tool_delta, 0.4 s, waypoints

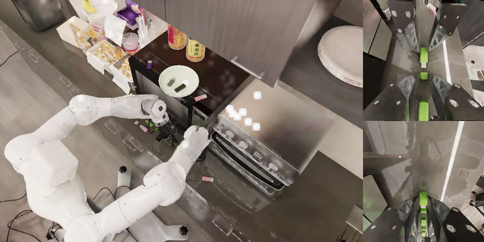R 14 1225 550, -22 95 21, -67 1 -74, 17. L -32 1230 590, 37 87 -33, -67 0 -75, 16. Camera 1242, 0 86 51, 100 0 0

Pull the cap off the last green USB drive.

R501501504500500500483 L489501495500500500484
